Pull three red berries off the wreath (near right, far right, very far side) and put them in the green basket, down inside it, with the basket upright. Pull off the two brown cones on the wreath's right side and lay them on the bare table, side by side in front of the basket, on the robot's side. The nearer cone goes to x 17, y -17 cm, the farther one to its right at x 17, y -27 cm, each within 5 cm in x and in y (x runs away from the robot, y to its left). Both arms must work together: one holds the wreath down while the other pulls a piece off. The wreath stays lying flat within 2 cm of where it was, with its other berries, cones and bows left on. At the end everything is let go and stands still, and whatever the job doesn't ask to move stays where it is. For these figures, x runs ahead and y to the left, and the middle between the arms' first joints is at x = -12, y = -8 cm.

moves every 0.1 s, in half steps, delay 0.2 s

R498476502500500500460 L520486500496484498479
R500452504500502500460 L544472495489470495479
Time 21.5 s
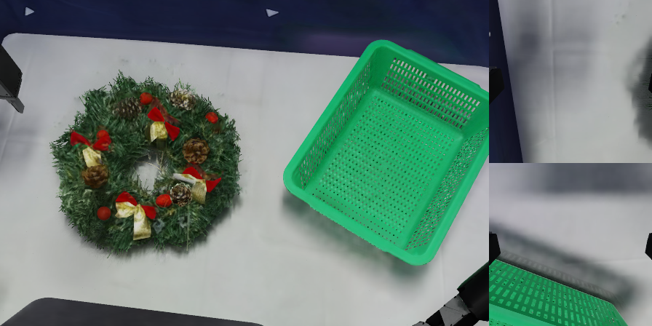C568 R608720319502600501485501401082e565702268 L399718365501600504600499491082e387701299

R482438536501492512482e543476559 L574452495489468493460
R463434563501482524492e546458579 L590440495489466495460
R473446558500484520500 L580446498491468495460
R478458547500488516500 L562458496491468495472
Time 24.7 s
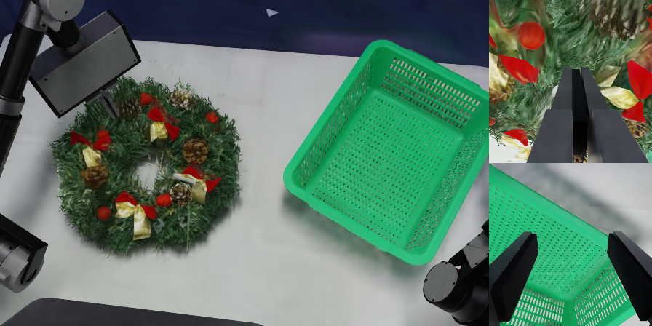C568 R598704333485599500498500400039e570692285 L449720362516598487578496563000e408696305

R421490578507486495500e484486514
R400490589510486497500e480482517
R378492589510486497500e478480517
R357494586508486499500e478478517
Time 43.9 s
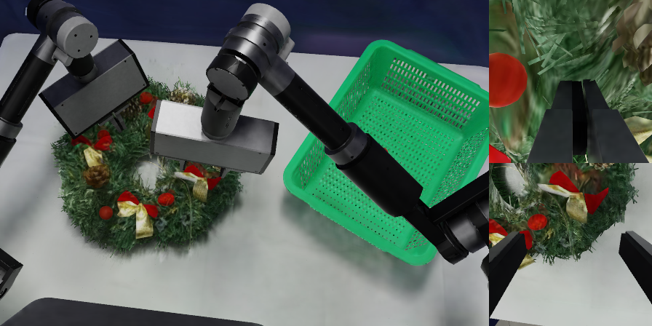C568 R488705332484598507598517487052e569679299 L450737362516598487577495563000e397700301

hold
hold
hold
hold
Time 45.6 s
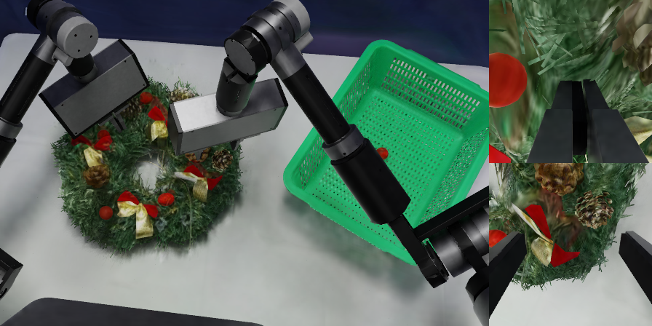C568 R493716345486599504590511541052e563685292 L450737362516598487577495563000e397700301

R511526509500478498500e495510489
R509520505500484498500e495506491
R506512503500490500500e495504495
R500504500e498502498
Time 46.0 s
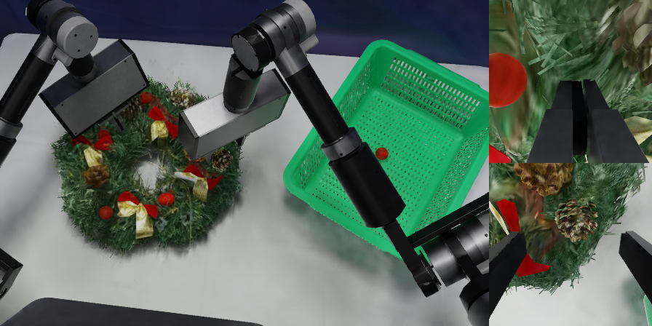C568 R495721347487599502584510554052e562686290 L450737362516598487577495563000e397700301

hold
hold
hold
hold
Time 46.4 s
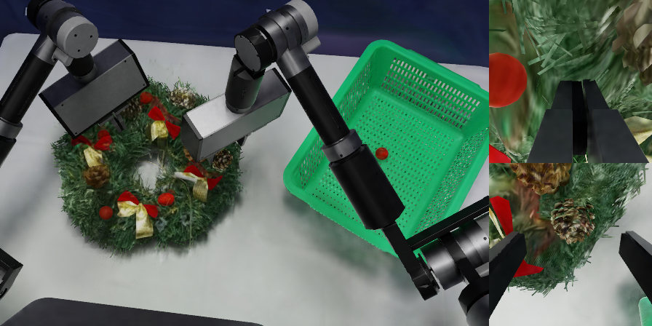C568 R495721347487599502583510555052e562687289 L450737362516598487577495563000e397700301

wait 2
R498512500
R498524500
R498528500
R498528500
R498522500e515500506
R498522498e515498508
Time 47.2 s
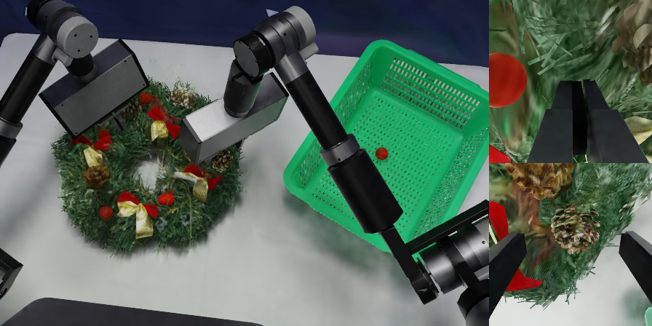C568 R494726347486599502583511555052e562688288 L450737362516598487577495563000e397700301

R500526502
R498530500
R496530500
R496528500
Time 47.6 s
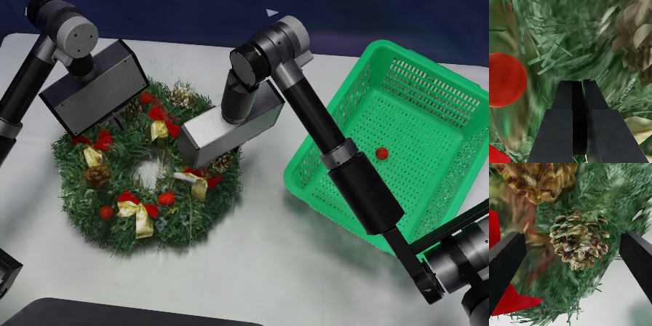C568 R493731347485599502583511555052e564689288 L450737362516598487577495563000e397700301

R498524498e511500505
R500512498500500500460e511496507
R504504502500500498460
R500500500500500500468
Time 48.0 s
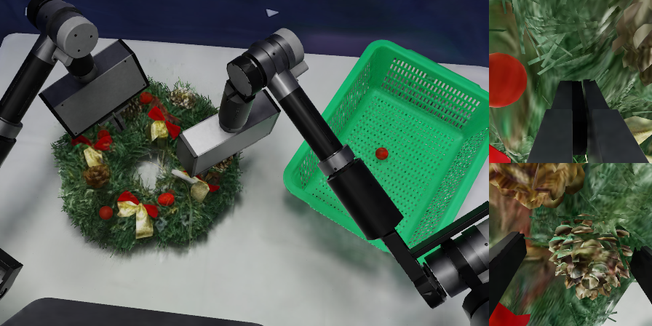C568 R493737346486599501583511555033e565690288 L450737362516598487577495563000e397700301

R500500500500500500468
R500500500500500500468
R498480500
R500462500
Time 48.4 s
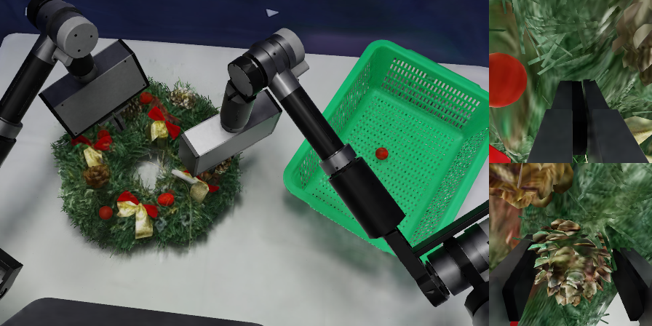C568 R493736347486599501583511555033e565689289 L450737362516598487577495563000e397700301

R502450498500504500490
R501444492
R502454480498518500490
R502468469498532500490
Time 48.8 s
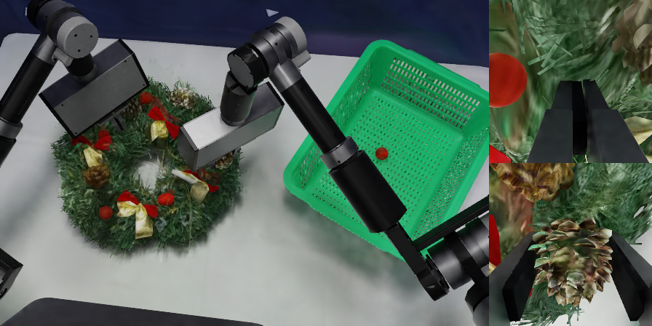C568 R493727346487599501584510554033e565688289 L450737362516598487577495563000e397700301

R503472461498532500490e507512491
R503472457498532500490e507510493
R503472461500532500490
R505472459498532500490
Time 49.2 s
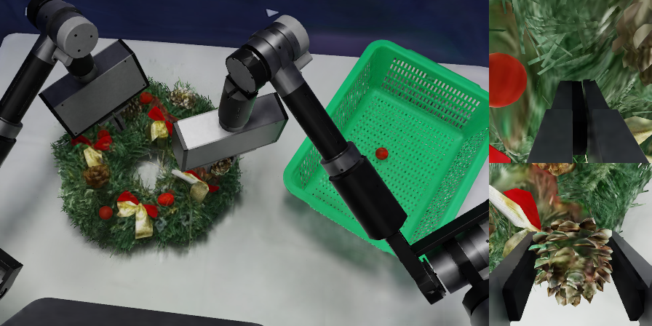C568 R493719338487599503594512531033e564689288 L450737362516598487577495563000e397700301

R505474457496532500490
R503472457498532502490
R501474462498530500490e501504494
R502476464498528500490e504500502
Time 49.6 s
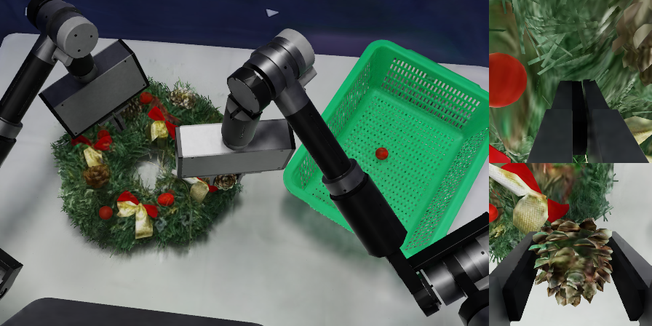C568 R495714330488599505599511507033e563691285 L450737362516598487577495563000e397700301

R504486483500514500490
R502498496
hold
hold
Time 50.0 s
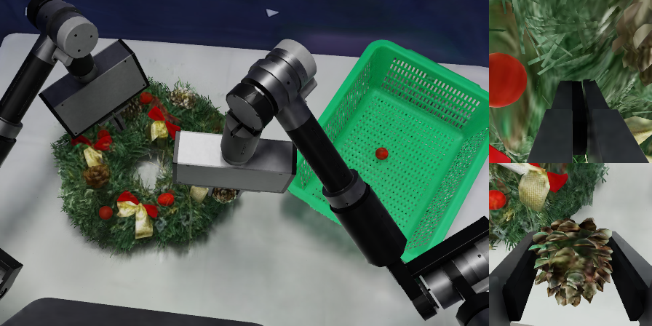C568 R495711325488599505599512494033e563693283 L450737362516598487577495563000e397700301

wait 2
R513518492500508500490e512516484
R548566468498532502490e541554443
R585612433494556503490e573590390
R603626401492562499490e585594357
R597614389494556497490e581578353
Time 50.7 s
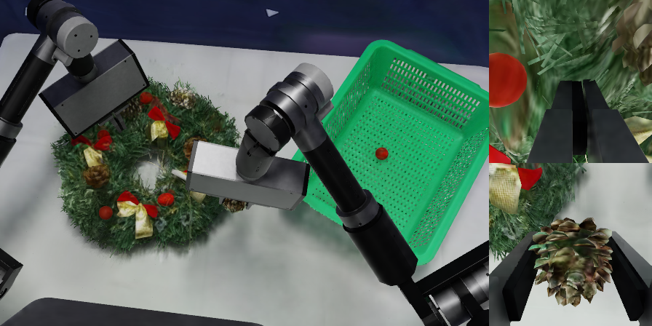C568 R504723319487599507595514471033e570701272 L450737362516598487577495563000e397700301

R566572415496536498490e557546392
R530530462498514498490e524518453
R507508493
hold
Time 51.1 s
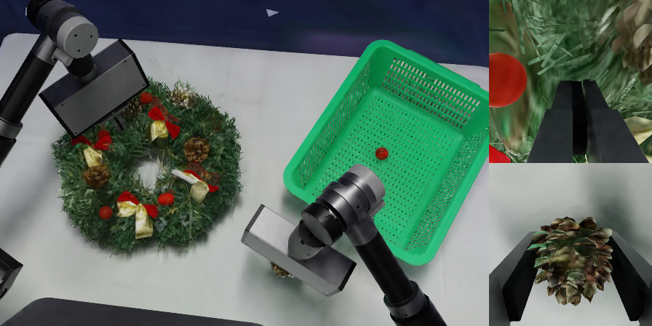C568 R519739302492600506584510446032e582713251 L450737362516598487577495563000e397700301

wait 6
R500512500
R500524500
R500528498
R500528498
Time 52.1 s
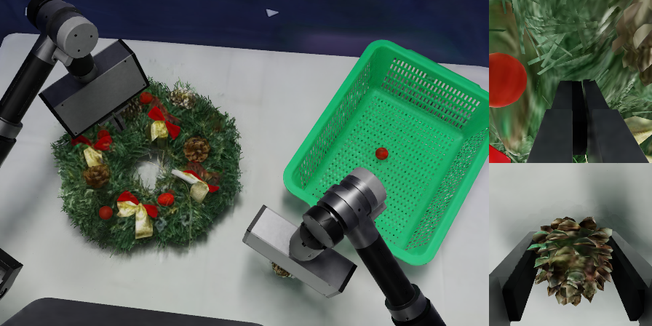C568 R519742303491599506583511445032e583714250 L450737362516598487577495563000e397700301

R502518498
R502508498500500500516
R502502500500500500516
R500500500500500500509
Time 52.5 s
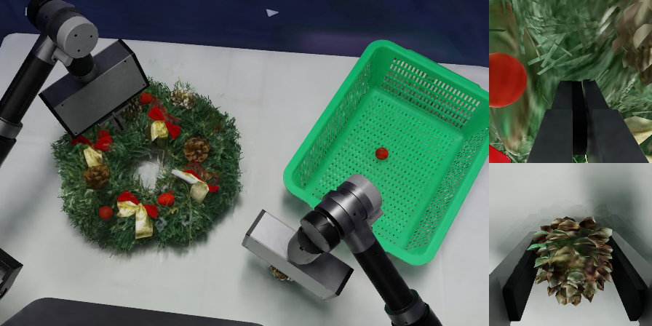C568 R519745302491599506583511445038e584714248 L450737362516598487577495563000e397700301

hold
hold
hold
hold
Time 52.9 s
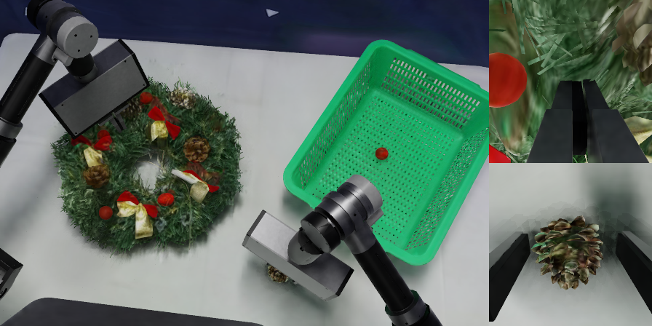C568 R519745302492599506583510445048e583714249 L450737362516598487577495563000e397700301

R500480500
R500460500
R483448512498506502490
R464442522494514503490
R442440533493524505500
R426442541491530505500
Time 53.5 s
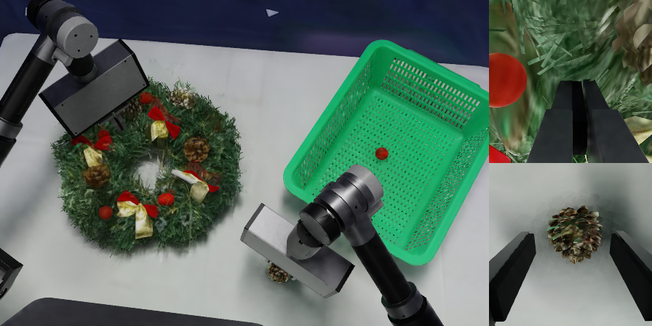C568 R515734305492600503579509439039e574711255 L450737362516598487577495563000e397700301

R421440544489530505500
R421440544489530507500
R438452534493522505500e452458552
R453464524495516505500e478466549
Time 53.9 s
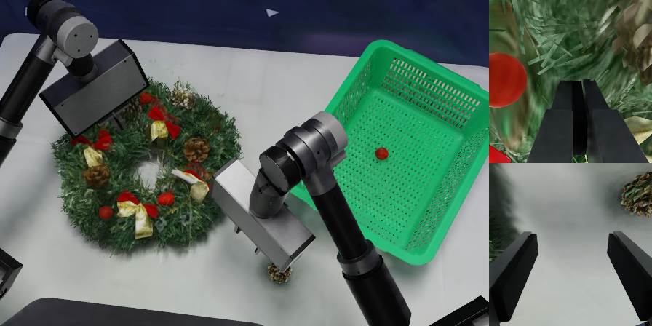C568 R499722314487599498562506422039e560704265 L450737362516598487577495563000e397700301

R480482517498508502500
R495494505
hold
hold
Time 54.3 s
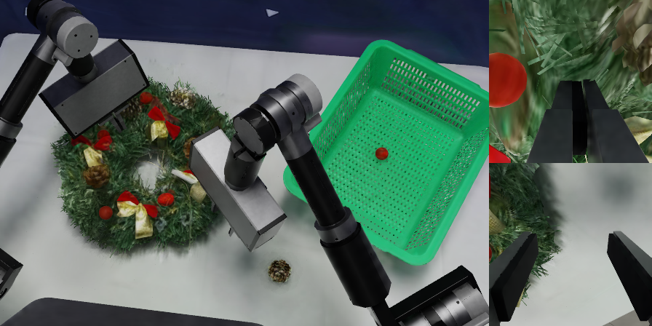C568 R495719316486599497558506419039e556699271 L450737362516598487577495563000e397700301

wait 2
R487500506e497492510
R455502524e490476533
R420506542498502502500e483456557
R407508550496506500500e480440571
R416510553498510498500e480434571
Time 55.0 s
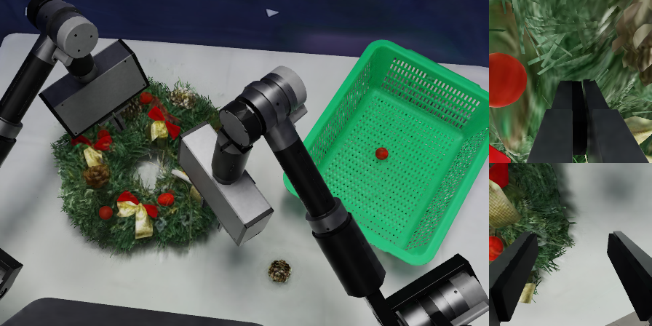C568 R486720321485599496557505418039e554694276 L450737362516598487577495563000e397700301

R435508548498510498500e483442557
R461506531498508498500e488460536
R487502512e495484513
R498498502
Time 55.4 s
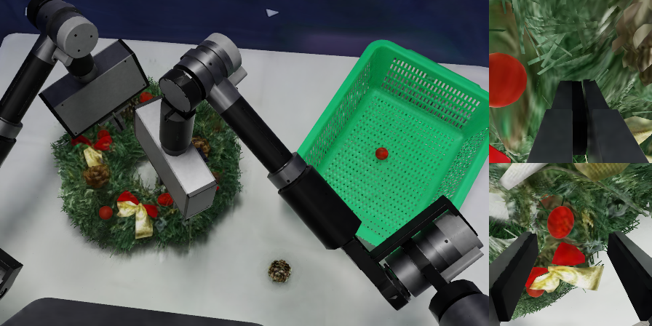C568 R472722330484599495551504414039e551684287 L450737362516598487577495563000e397700301

hold
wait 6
R500512500
R502524502
R504530502
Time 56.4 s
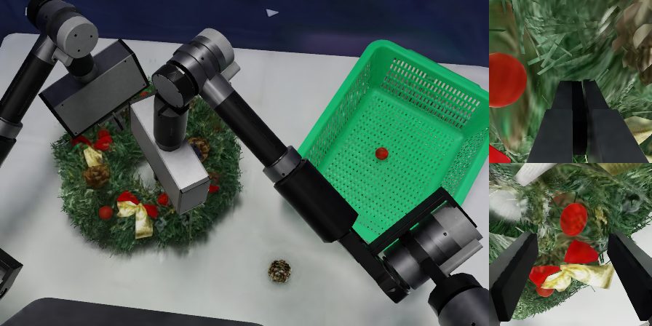C568 R471723330485599495551503414039e551683288 L450737362516598487577495563000e397700301

R502522500
R500522498e517502506
R498526498e517502508
R502530500
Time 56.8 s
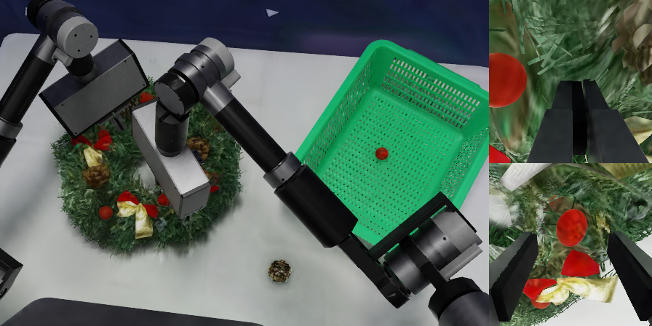C568 R471728329485599494551503414039e551685287 L450737362516598487577495563000e397700301

R498528500
R496528498
R498524498
R500514498500500500461
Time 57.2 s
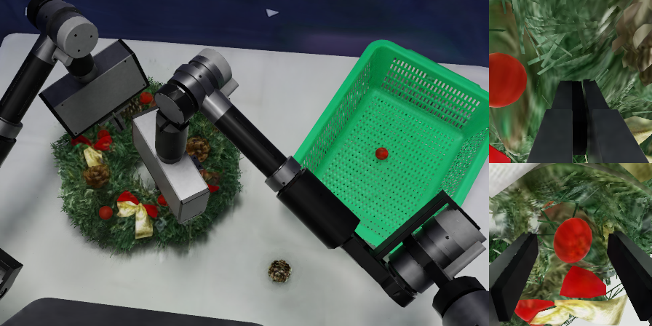C568 R470733330485599495551503414039e553685287 L450737362516598487577495563000e397700301

R500504498500500500461e509498507
R500500500500500500479e507496509
R502500502500500500479
R500502500500500500479
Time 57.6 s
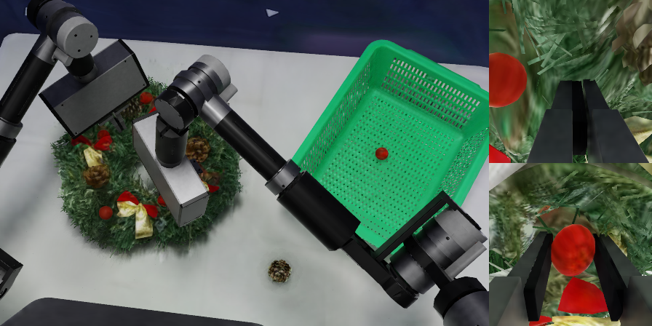C568 R470735330485599495551504414021e553686287 L450737362516598487577495563000e397700301

R500486502
R502472502
R502456504
R502444504
R526432511506494499490
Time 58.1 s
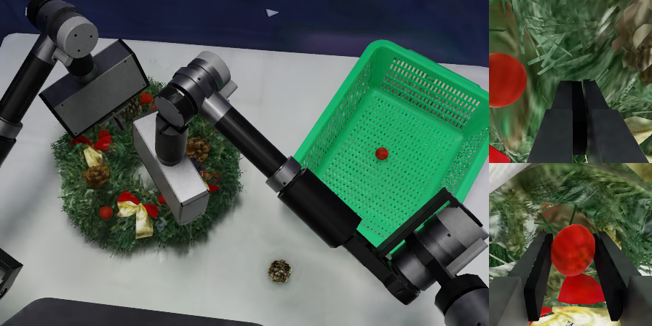C568 R471731330485599495551503414021e554684289 L450737362516598487577495563000e397700301

R550424516510490499490
R575430521512486499490
R589436523514484496490
R591438523516484496490
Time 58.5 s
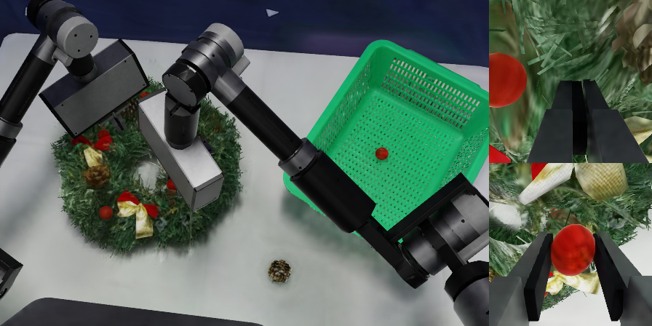C568 R480716332486599499558508419021e560681294 L450737362516598487577495563000e397700301

R596438525518482498490
R596438525518482498490
R596438525516484496490
R595436523516484496490
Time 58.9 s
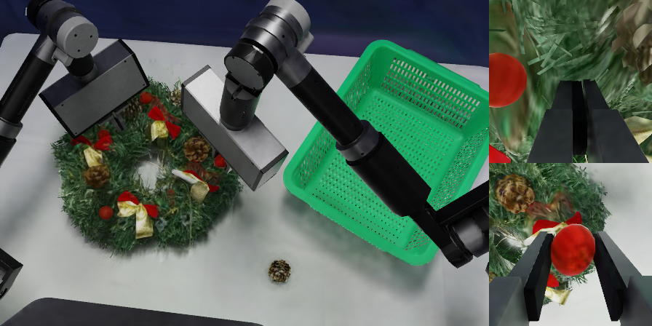C568 R500703336488599510568515428021e574679299 L450737362516598487577495563000e397700301

R595438523516482496490e553494506
R593440523516482496490e546498500
R591438521514484498490
R577450519512488499490
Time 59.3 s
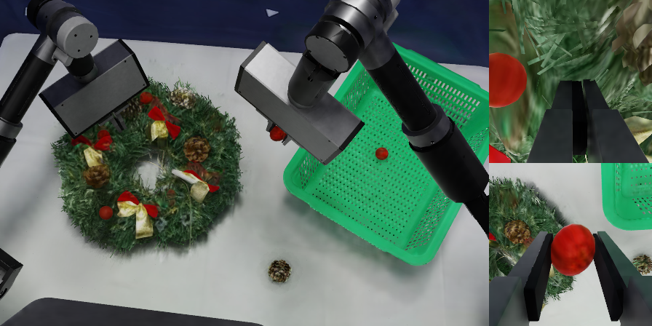C568 R522688342489597520579521442021e589676303 L450737362516598487577495563000e397700301

R558462515510490497490
R529480507506494497490e503504496
R508494503e487512494
R496500497
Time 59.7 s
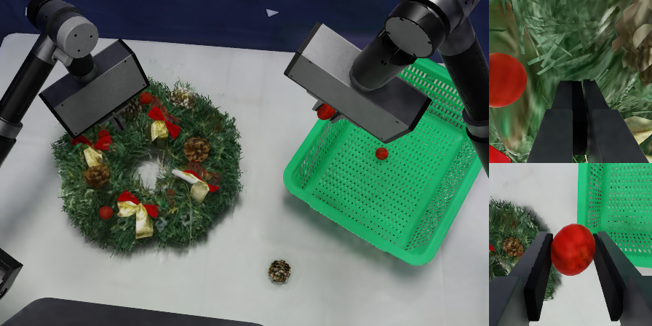C568 R533680345490596526582523448021e596674303 L450737362516598487577495563000e397700301

hold
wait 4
R499504506500500502490e500506496
R499514522501500508490e496520484
R503528542501500512490e490538471
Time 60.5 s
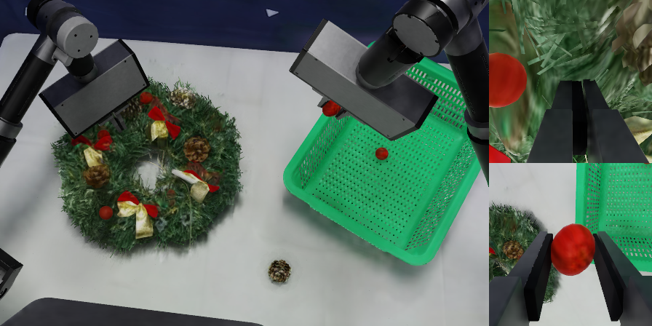C568 R533681344489596525583523448021e594677302 L450737362516598487577495563000e397700301

R513546557501500512490e485552458
R528568567503500512490e481564444
R547592569503502510490e482570432
R568616560500504504490e479568426
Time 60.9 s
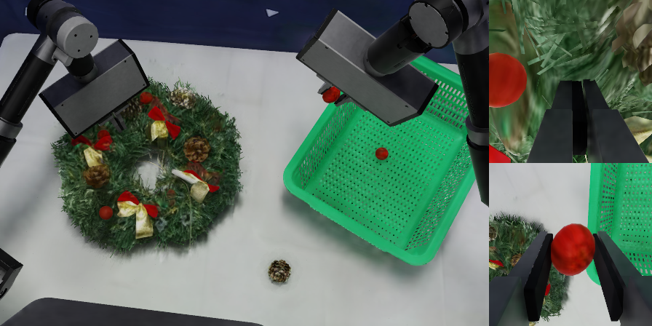C568 R536690357481594528581531450021e592686294 L450737362516598487577495563000e397700301

R588634546498504498490e478564422
R598644526495502495490e478558422
R599646506493502491490e481550426
R589632489493502489490e484540435
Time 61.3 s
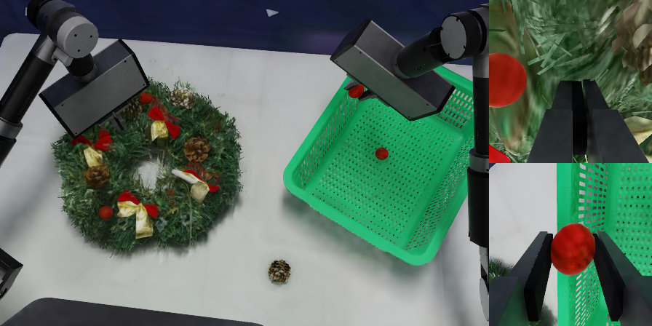C568 R553716368482594529581531449021e588699279 L450737362516598487577495563000e397700301

R570604481493500489490e490528449
R542564483495498495490e494516470
R513524492e497506488
R502506498
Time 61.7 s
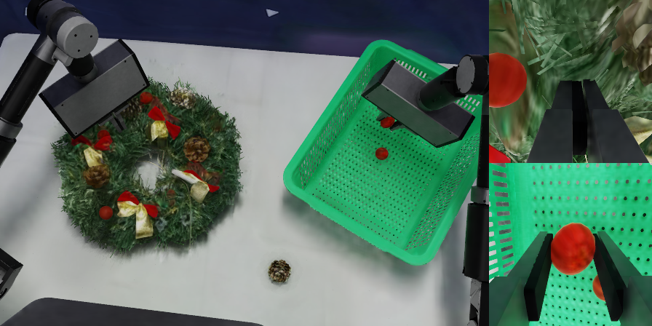C568 R568739366489596525583523448021e585705269 L450737362516598487577495563000e397700301

hold
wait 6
R500512500
R500524500
R500528498
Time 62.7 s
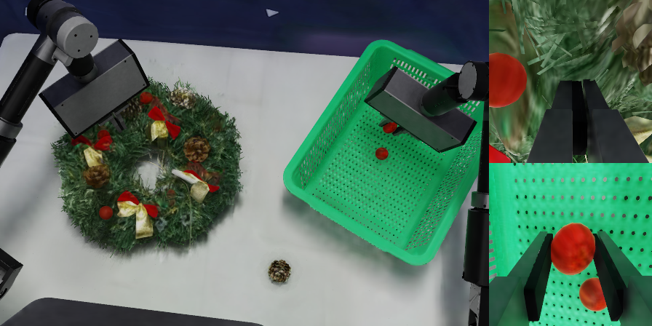C568 R569740366489596526582523449021e585706267 L450737362516598487577495563000e397700301

R500528498
R500518498
R500506498500500498518
R500500500500500500518
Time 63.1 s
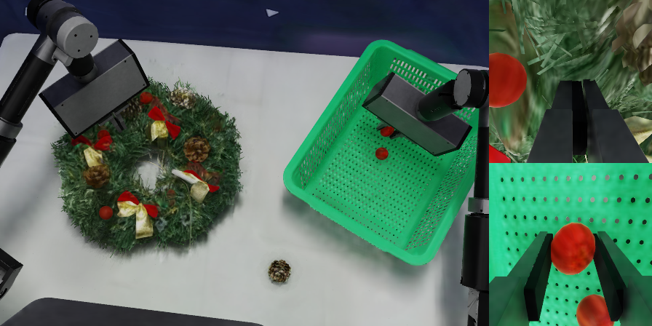C568 R568745366489596525582523448021e585707265 L450737362516598487577495563000e397700301

R500500500500500500508
hold
hold
hold
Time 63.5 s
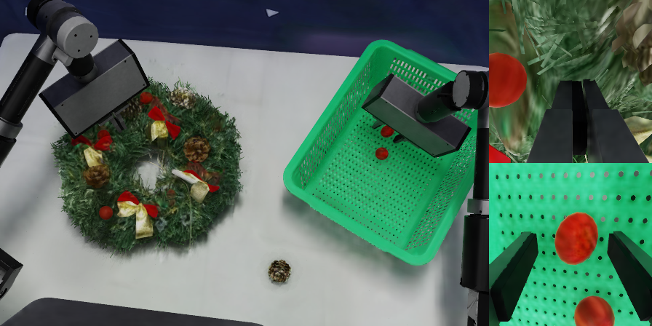C568 R569745366489596525582523448039e585707265 L450737362516598487577495563000e397700301

R500482500
R500462500
R490446497500494500518
R479442492500490498518
R462432483500480496505
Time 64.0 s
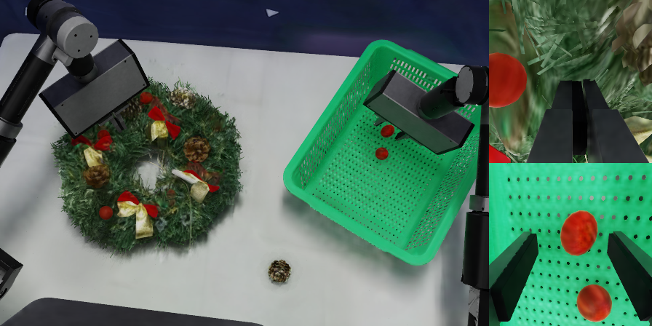C568 R568738365489596525583523449052e584706268 L450737362516598487577495563000e397700301

R447428474500470496500
R442424473502468496500
R442424473502468496500
R442426471500468496500
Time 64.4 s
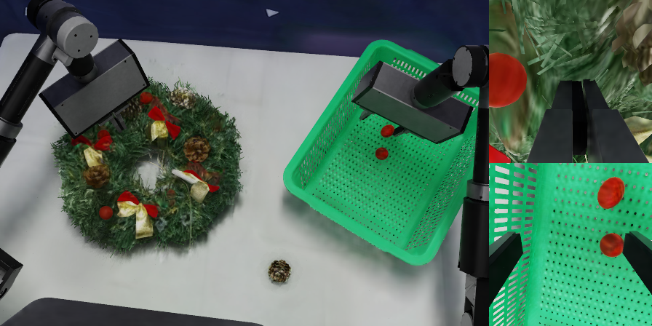C568 R558724360487597522592520466056e583702273 L450737362516598487577495563000e397700301

R442428473500470496500
R455442481502476498500
R466456486502482498500
R483478492500492498500
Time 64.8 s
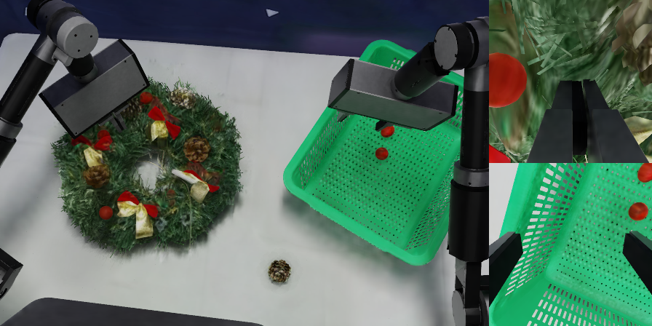C568 R547709354485597519598518487056e579698279 L450737362516598487577495563000e397700301

R494494501
hold
hold
hold
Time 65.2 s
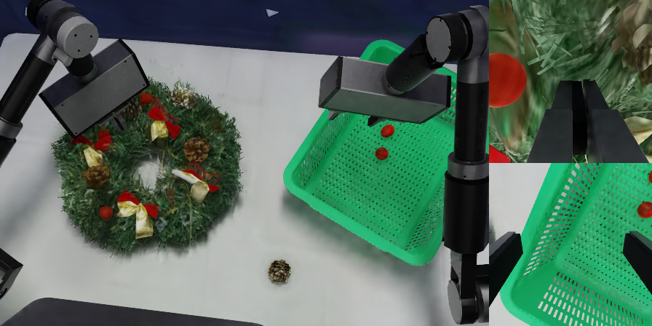C568 R545706353485597518598517491056e577696282 L450737362516598487577495563000e397700301

R482504502500494500500e494498503
R433512510500484500500e477490509
R371520514498470500500e454478520
R328530509498460498500e434468524
R310538497500456496500e426464525
R319540484499460494500e428460521
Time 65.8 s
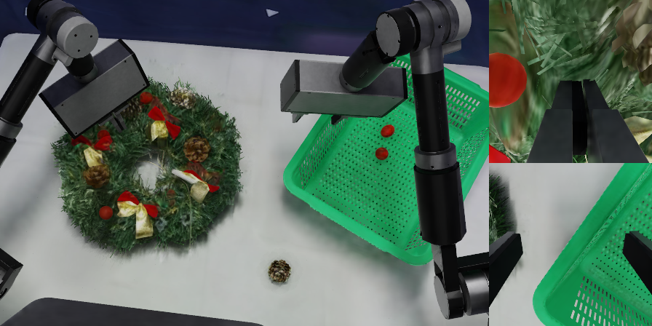C568 R521711355482598513598516509056e570693285 L450737362516598487577495563000e397700301

R346542478499466492500e434460518
R382536478501472492500e447466512
R434522486501484494500e469480508
R475508495500494496500e486490504
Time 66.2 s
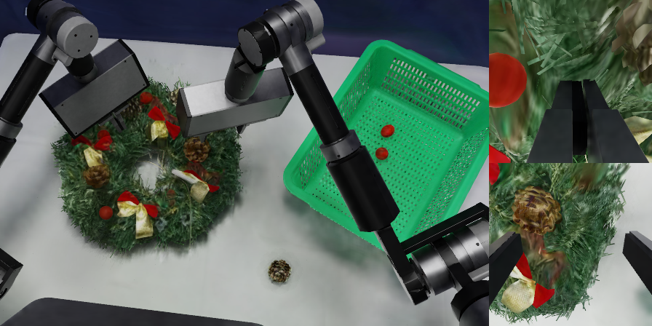C568 R488720352484598509593512535056e558686288 L450737362516598487577495563000e397700301

R496500498
hold
hold
hold
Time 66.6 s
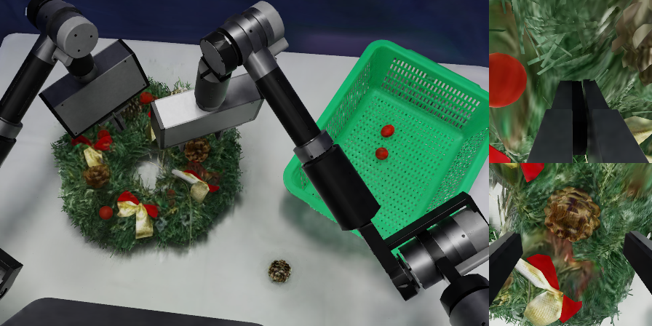C568 R485721351486599508592510537056e554684289 L450737362516598487577495563000e397700301

R496512502
R495522507
R495526505
R495526505
R494528503e517500508
R496528502e519500510
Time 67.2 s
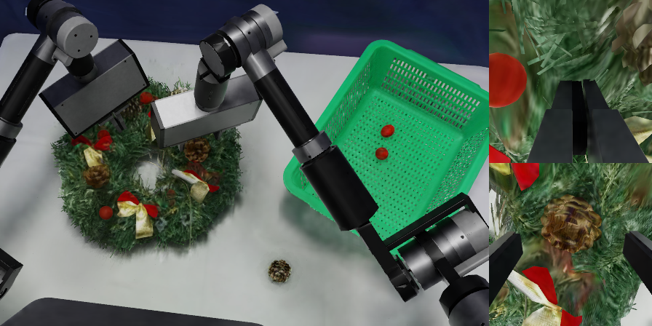C568 R484726353485599508592511537056e555684289 L450737362516598487577495563000e397700301

R501528506
R498528502
R498528500
R498524500
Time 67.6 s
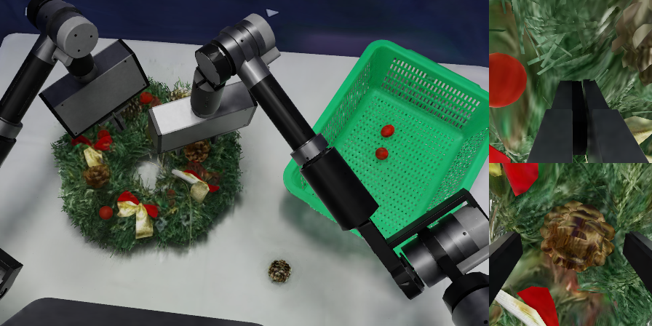C568 R482732353485599508592511537056e556685289 L450737362516598487577495563000e397700301

R498512500500500500460e511500505
R500504500500500500460e511498507
R500500502500500500463
R500500500500500500463
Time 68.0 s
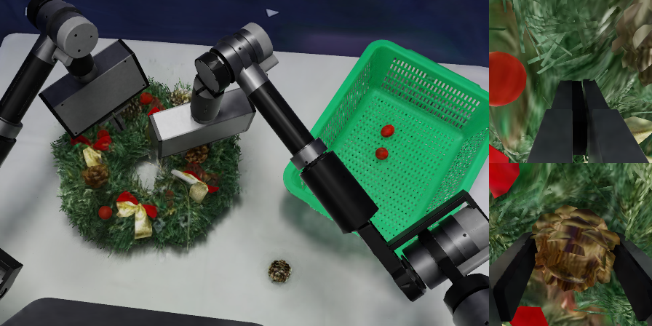C568 R482735353485599508592511537037e557685289 L450737362516598487577495563000e397700301

R500500500500500500463
R500484502
R498468502
R496464502
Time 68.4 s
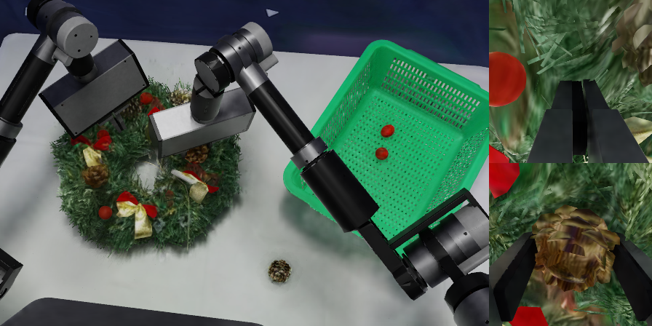C568 R482734353486599508592510538037e557684290 L450737362516598487577495563000e397700301

R497462504
R497446504
R496434502
R497442504e503474524
